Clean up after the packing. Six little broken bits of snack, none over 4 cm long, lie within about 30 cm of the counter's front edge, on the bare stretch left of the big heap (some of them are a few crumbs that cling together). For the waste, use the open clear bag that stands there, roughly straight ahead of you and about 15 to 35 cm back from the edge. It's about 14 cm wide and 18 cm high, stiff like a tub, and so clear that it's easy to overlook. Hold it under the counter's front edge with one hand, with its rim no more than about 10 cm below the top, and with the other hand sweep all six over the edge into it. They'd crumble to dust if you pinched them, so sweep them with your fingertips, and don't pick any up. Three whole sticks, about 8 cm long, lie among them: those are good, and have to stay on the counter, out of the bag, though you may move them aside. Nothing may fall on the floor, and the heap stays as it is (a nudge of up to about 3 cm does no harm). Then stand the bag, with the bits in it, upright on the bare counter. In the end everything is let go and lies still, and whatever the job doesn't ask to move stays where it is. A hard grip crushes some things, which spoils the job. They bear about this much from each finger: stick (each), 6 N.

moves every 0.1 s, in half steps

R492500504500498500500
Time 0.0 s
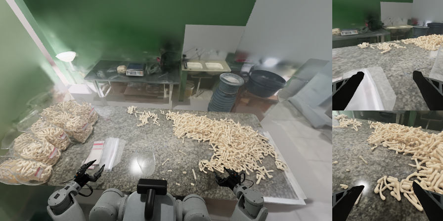C547 R591723325478559578596500528082e566725219 L386722338539526588591500459083e413733228

R482500509500496500500
R463498517500490500471
R448498523500486500471e517474487
R428496534500482500483e525470489
R415504536498478499500
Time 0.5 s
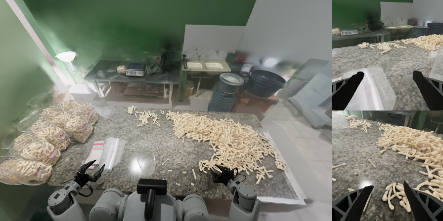C547 R579722331470559575593500538053e570722220 L386722338539526588591500459083e413733228

R397500545499472502500
R387496552499470502500e549488537
R382494554500468500500e557484546
R381498550500468500500
R381498550500470500500
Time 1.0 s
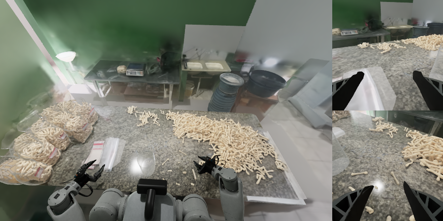C547 R552721344451558565580500560053e582720232 L386722338539526588591500459083e413733228

R380496547500470500500
R378494540502468501500e556474586
R377496536502468501500e557462590
R379502530500472500500
R378500526500472500500
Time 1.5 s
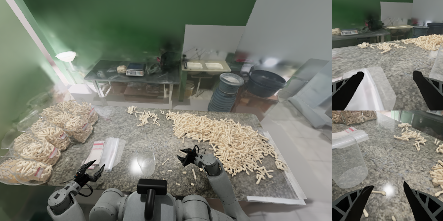C547 R524720353437557553564500577053e594715252 L386722338539526588591500459083e413733228

R376498521500472500500e528460614
R374498518501472498500e509474623
R377502515501472498500
R373496516502472501500
R384494515500474500500
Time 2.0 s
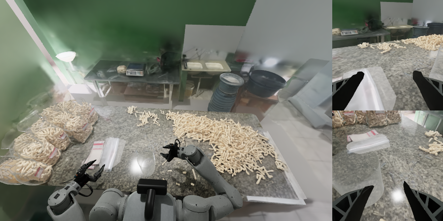C547 R489720359426557534542500591053e590715284 L386722338539526588591500459083e413733228

R395496512500478500500e453500600
R419498511500482500500
R432500508500484500500
R456500507502490501500
R470500503e495478528
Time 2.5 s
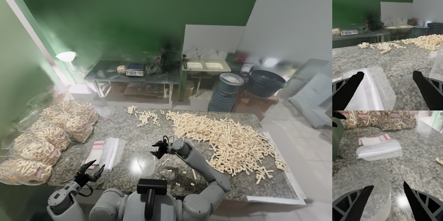C547 R472720361421557525530500595053e582715300 L386722338539526588591500459083e413733228

R485500501e503478516
hold
hold
hold
R495510503498498499493
R492516504498498499493
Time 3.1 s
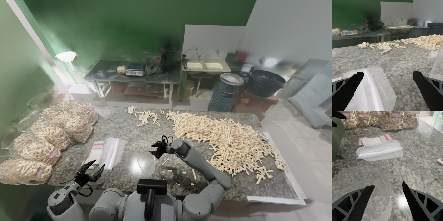C547 R470721361421557524529500596049e582712302 L386722338539526588591500459083e413733228

R481532506
R474544510e494496511
R470552507498500499490e494494511
R477550507501500498490
R478540503500500500495
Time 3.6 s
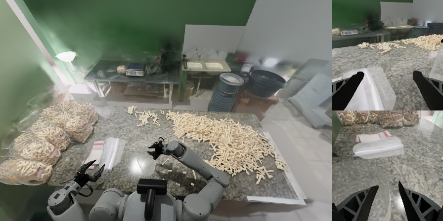C547 R464731364422557524529500596037e580713304 L386722338539526588591500459083e413733228

R482536503
R487526502
R489520501e499490508
R494508500500498500463e504486508
R500504500501498498463
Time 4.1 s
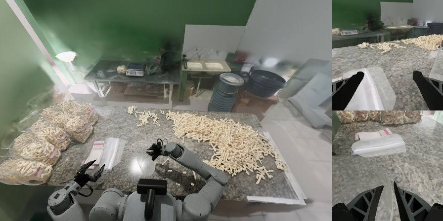C547 R462736364421557524529500596023e579713305 L386722338539526588591500459083e413733228

R502500501501500498477
R500500500500500500490
R500500500500500500490
R500500500500500500490
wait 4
R500492500
R500484500
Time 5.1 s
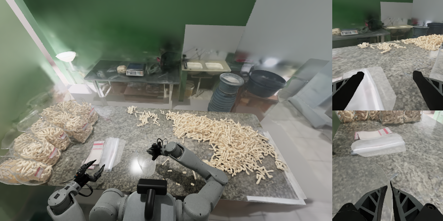C547 R462736364422558524529500596011e579713305 L386722338539526588591500459083e413733228

R500464500 Le488478477
R503448499 Le486472472
R521444494501502503490e523466499 L501506496
R538450487e538458485
R569472480499504497490
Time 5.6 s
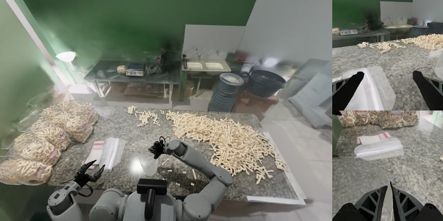C547 R468726362422558524530501595011e585706303 L386722338540527588591500459083e411730225

R588484470496504499490 Le488474477
R603494468496508501490 Le487472475
R604498464496508501490 L503506499
R607500461494506500490
R607500463494506500490
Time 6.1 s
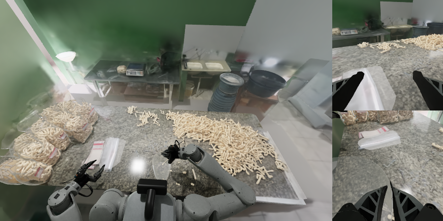C547 R494724353423559525535506593011e600693280 L386722338539526588591500459083e410727223

R608502466496508499490 Le492482487
R608502464496508499490 Le490480484
R609504462494508498490
R608504464494508498490
R603506460492508499490
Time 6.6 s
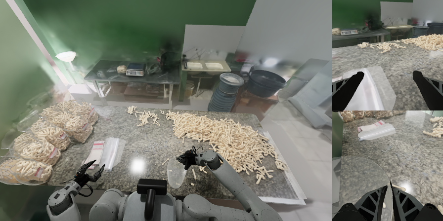C547 R522725343425560527540510591011e603671254 L386722338539526588591500459083e409725221

R600508457492508499490
R582510440490508499490e467406435
R564512426488510498490e457404438
R539516405484508497490 L510504501500506500460e487486494
R522516392482508498490 L520508504499512502460e480484496
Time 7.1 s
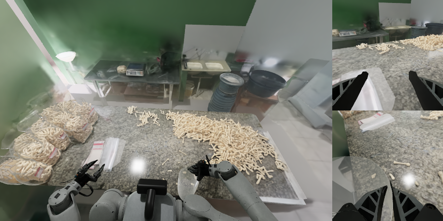C547 R539727324427564526547519586011e593650237 L387722338542526587590501456060e407724221

R515516389483508501490 L542522507496524505460
R513516389483510501490 L560528511496534505460
R512530399488510498490 L583536516496546507472
R510542411494510498490 L599542519495554509488
R506564430503512499490 L611544521495560509500e408470558
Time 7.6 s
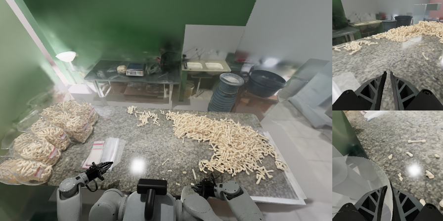C547 R543736299431567526554524581011e579639225 L407731341569532565567504426011e394720229

R505582445509514499490e499494504 L613544522495562509500e399462577
R502596454513518500490e523512514 L613548520492564510500
R503604459515520499490 L611546521494564511500
R506606462517528499490 L610544523496564511500
R509604465517536499490 L610542523496564511500e426430671
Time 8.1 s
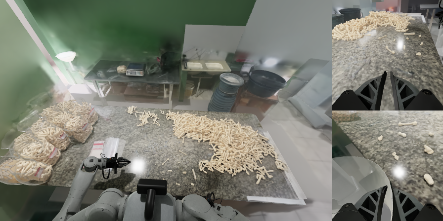C547 R545758290439565545567511574011e584644226 L434742345589540521522503402011e374713252

R511608466518546497490 L605538519499562515500e458446676
R512608468518552497490e553610511 L596542516502562520500e509508667
R509608467513552500490e551628523 L597536511510562522500e543548646
R505610466508550501490 L607532507515566524500e563556642
R490594484504542501490 L607526495524564529500e562538625
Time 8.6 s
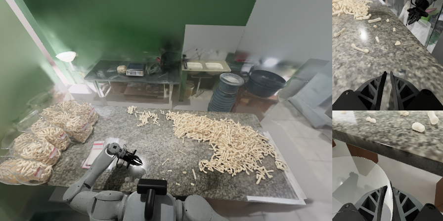C547 R550785283469558575592499538011e595672227 L456755344581553476471502404011e375714287

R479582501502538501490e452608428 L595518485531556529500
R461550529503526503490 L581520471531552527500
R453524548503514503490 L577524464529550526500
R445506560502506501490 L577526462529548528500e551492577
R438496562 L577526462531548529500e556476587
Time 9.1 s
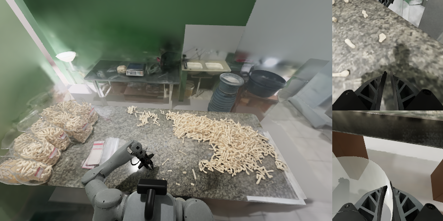C547 R539798290485559580598499519010e584692214 L478765335544582463427509432011e390717309

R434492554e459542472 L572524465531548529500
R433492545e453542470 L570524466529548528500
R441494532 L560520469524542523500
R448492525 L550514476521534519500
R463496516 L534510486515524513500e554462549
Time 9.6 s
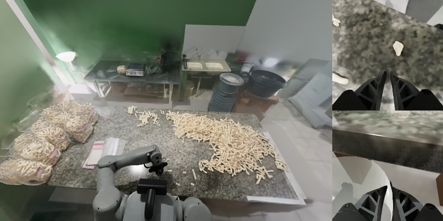C547 R525797298485558580598499519010e576700209 L491771328515595471408502461011e405711326

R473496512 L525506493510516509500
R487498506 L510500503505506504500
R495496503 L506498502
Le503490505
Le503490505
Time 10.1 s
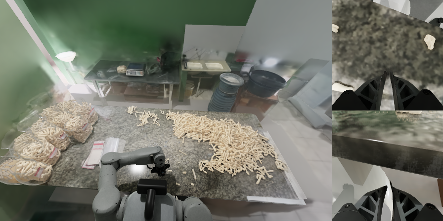C547 R522797299485558580598500519010e574702209 L494772326510596473405500468011e410707330

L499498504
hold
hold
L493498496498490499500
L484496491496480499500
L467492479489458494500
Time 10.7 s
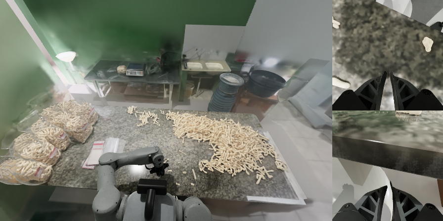C547 R522796299485558580598500519010e574702209 L492771325514595473410501456011e405706327

L454490468483440493500e403480454
L443492463482430492500e389478435
L440492466483426494500
L448500454481426494500
L457508444480426491500
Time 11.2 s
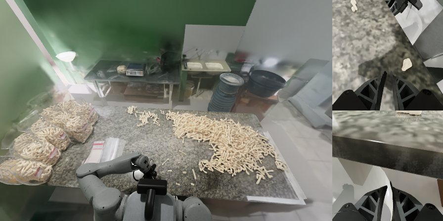C547 R522796299485558580598500519010e574702209 L482768318536590475449497414011e382704311

L465514440480430491500
L467518439479432493500
L476516450484452497500
L479512460487470500500
L492506480494486498500
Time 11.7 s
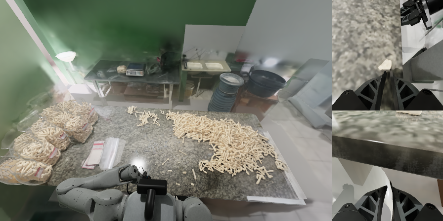C547 R522796299485558580598500519010e574702209 L476770307552585487496487401011e369700288

L495504488
hold
hold
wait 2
L499502502
L499506502
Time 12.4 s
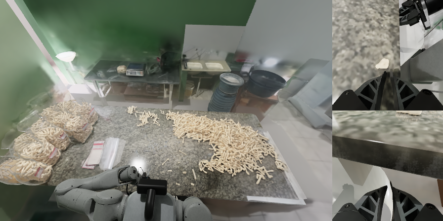C547 R522796299485558580598500519010e574702209 L475771306552584487498486401011e368699287

L499508504
L499508504
L499508502
L499508502
L499508502
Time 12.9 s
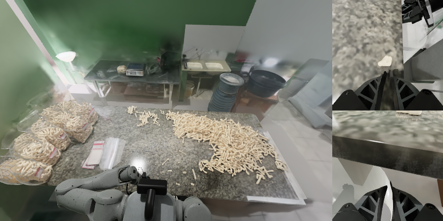C547 R522796299485558580598500519010e574702209 L475773307552584487498486401011e368700287

L499508502
L501508503
L502508501
L503508499
L501508498
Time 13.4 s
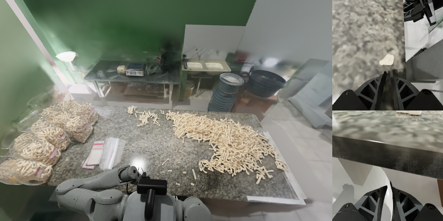C547 R522796299485558580598500519010e574702209 L475775308552584487498486401011e369700287

L501510498
L503510499
L503508499e503500509
L500500500
L500500500500500500500
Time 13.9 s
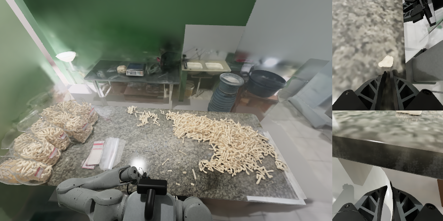C547 R522796299485558580598500519010e574702209 L475775307553584487497486401011e369700288

hold
hold
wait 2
L497500501
L497498501499500502500
L510498501
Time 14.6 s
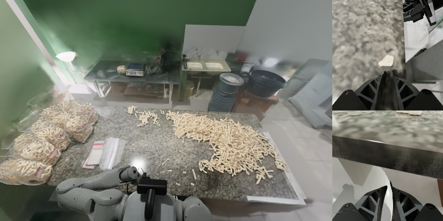C547 R522796299485558580598500519010e574702209 L475775307552584487498486401011e369701289

L522496503497500501500
L539496504
L549496505
L553498505502500501500
L552496502
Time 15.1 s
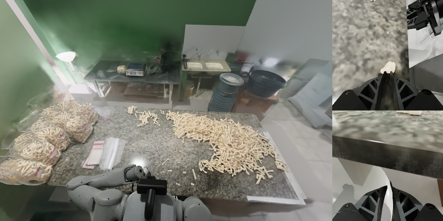C547 R522796299485558580598500519010e574702209 L484775308551585487498486401011e376709296

L544498502503514503500
L536498505504526506500
L530498512506552506500e554476606
L525498512508574507500e570452628
L520498523515582507500
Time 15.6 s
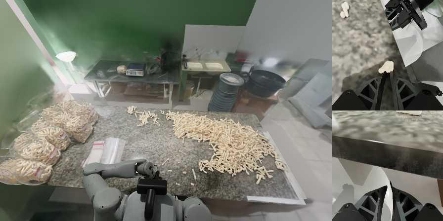C547 R522796299485558580598500519010e574702209 L492775307538588470457487411011e389708315

L523498520515582505500
L522498511515576505500
L522498503513572504500
L522498490511544504500
L525498483510518501500
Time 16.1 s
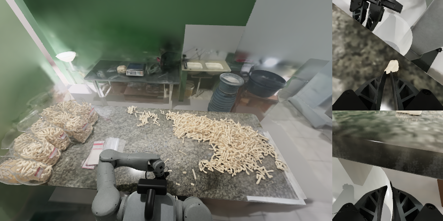C547 R522796299485558580598500519010e574702209 L496775307516592464417493445011e408701332

L525498468504508499500
L527498462
L528498459
L526498458
L526498458
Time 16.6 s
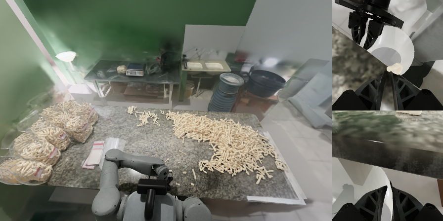C547 R522796299485558580598500519010e574702209 L503775299515593466416494446011e415703334

L526500458
L522492465
L516486471
L504466501
L493450527500506500500
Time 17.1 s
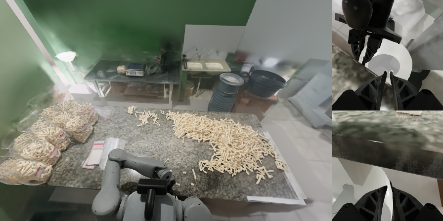C547 R522796299485558580598500519010e574702209 L505771294514592464415493448011e420703335

L498460579505518497500
L505478613509528497500
R506500500 L511492636513532498500
R513500500 L516496640513538498500
R519500500 L516502640511538499500
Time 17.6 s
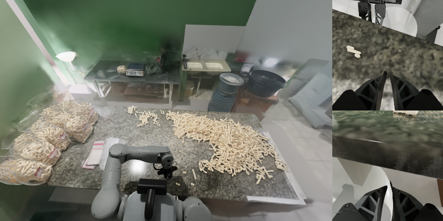C547 R523796299485558580598500519010e575701209 L506767323507594468403499476011e424693339

R523500499 L516508638511536499500e561460513
R521500500 L513508609509528499500e553460511
R519500500 L511502583508520501500
R511500499 L507500542504510499500
R504500499 L505500512
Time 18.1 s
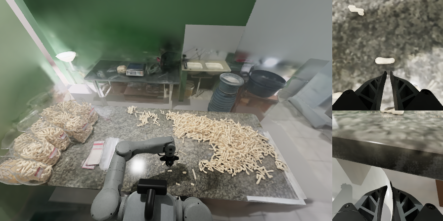C547 R527796299485558580598500519010e577699210 L509769343502596472400500495011e434687341

hold
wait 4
L504508499
L508518501
L509530497499502502500e523492501
L510534495e527488500
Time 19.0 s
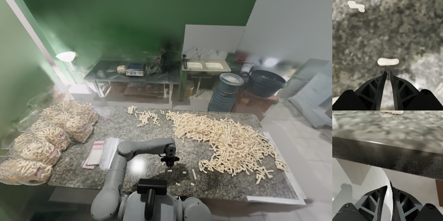C547 R527796299485558580598500519010e577699210 L510773343502596472400500496011e437687340

L503520490
L502508480
L502502463
L500500456e495482503
L500500448e495480503
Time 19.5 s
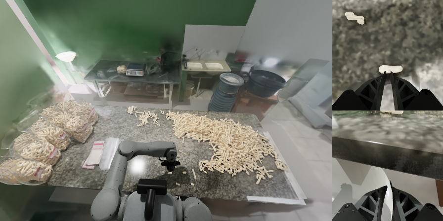C547 R527796299485558580598500519010e577699210 L511776335501596472400500496011e438685341

L500498443
L501498433
L501498433
L501498433
L501500433
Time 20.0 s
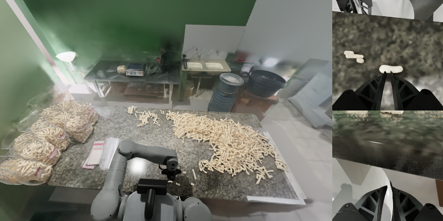C547 R527796299485558580598500519010e577699210 L512775319501596473400500495011e437684341

L501500431
L502500429
L503500432
L502500435
L502500442
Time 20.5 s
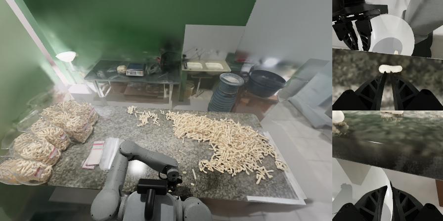C547 R527796299485558580598500519010e577699210 L512775303501596473400500495011e439686341

L502502448496502499500
L501502452490502499500
L501500452483502501500
L502486467483500501500e490526497
L503476484485500499500e486516498
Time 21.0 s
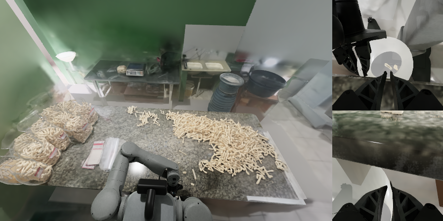C547 R527796299485558580598500519010e577699210 L512773293501593463400499497011e440689340

L509466518492504498500
L513458544499506497500
L534472570508518494500
L548492579511528493500
R506500500 L556502579511532491500
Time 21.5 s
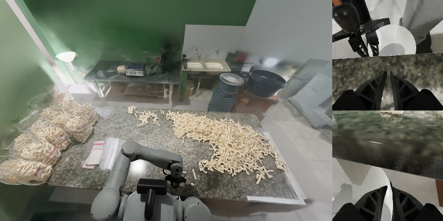C547 R527796299485558580598500519010e578699210 L519768306499594465401504514011e444686340

R513500500 L558502580511534491500e564476491
R521502499 L548502566510526495500e556472491
R528502497 L536502550509518497500
R527502496 L517500525505510497500
R520502498 L506500508
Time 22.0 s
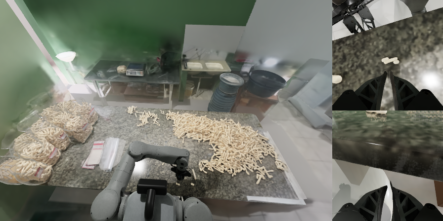C547 R533796299485557580598500519010e580697212 L528769318497596472406507532011e454682338

R511502497 Le507484498
R505502497 Le506484500
hold
hold
hold
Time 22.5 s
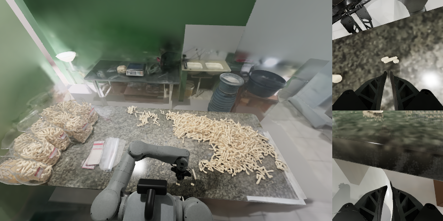C547 R534796299485557580598500519010e581696212 L528769319497596472406507532011e455681338

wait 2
L501510498
L501520498
L499530497
L497534495
L494524486499500504500
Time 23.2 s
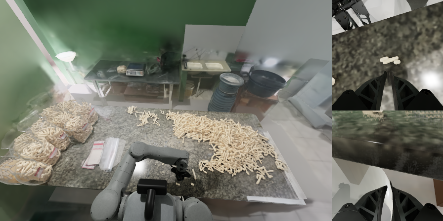C547 R534796299485558580598500519010e581696212 L528774318497596472406506532011e456683338

L491512476500502506500
L488504465502504507500
L485502455503504509500
L481500450502502507500
L478500445
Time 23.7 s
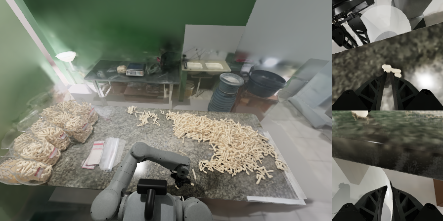C547 R534796299485558580598500519010e581696212 L524775308491596474406501534011e458683337

L477500446
L477500453e495490503
L480500458
L481498462
L483498463
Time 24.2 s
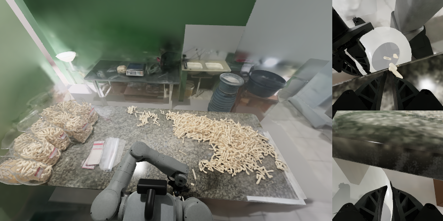C547 R534796299485558580598500519010e581696212 L520775296491596474406500534011e457681337

L483500463
L488486479
L494470498
L507460536503498499500
L515458564503494497500
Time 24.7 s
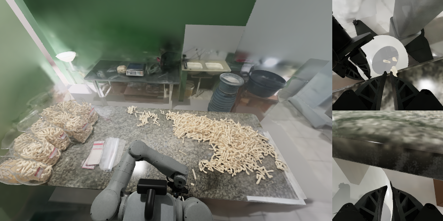C547 R534796299485558580598500519010e581696212 L519769296491596474406501534011e455679338

L522472602506486494507
L525488626507482492507
R504500499 L523496638507480492500
R511500499 L523496638508480490500
R523500499 L523500636508478490491
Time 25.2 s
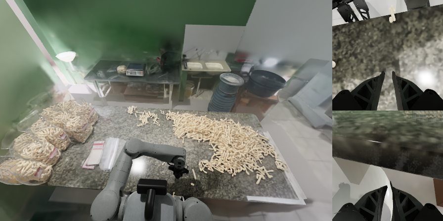C547 R535796298484558580598500519010e582695213 L525767327502598478402506521015e450677339

R532500500 L523504636507478492491
R534500498502500501490 L524508634507480492495
R534500498 L525512630508480490500e516534495
R528502498 L519510599504484493500e516532495
R519500500 L513510569502488494500
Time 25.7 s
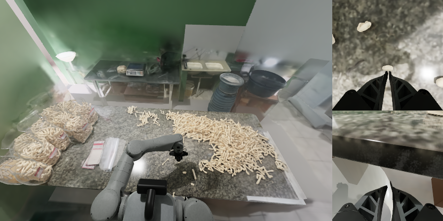C547 R542796298484557581598500519010e585693215 L530768357512598485401513506007e452682339

R508500501e496496494 L510504533
R504500501e494498492 L503502509
R504500499
hold
hold
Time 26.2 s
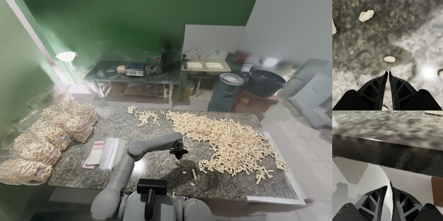C547 R543796298484557581598500519010e584692214 L531769360513598486401514504007e454683338

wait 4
R493500502 L503508499506510502500
R487500502 L503516499513518504500
R470500503 L506528496518526508500
R459498504 L506532496520530509500
R453498504 L504524489511520506500
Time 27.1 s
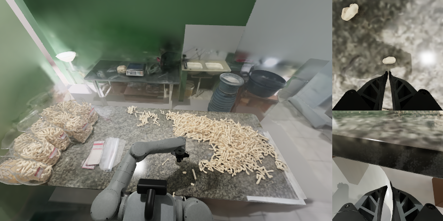C547 R537796298484557581598500519010e581695212 L532774360507600496403508523007e457683337

R453498504 L497514482499508504500
R465498503 L492506474488502505500
R475498505e480510485 L489502463482500505500
R489500503e485506489 L488500454484498503500e489514503
R495500503 L484500446489500503500e479512506
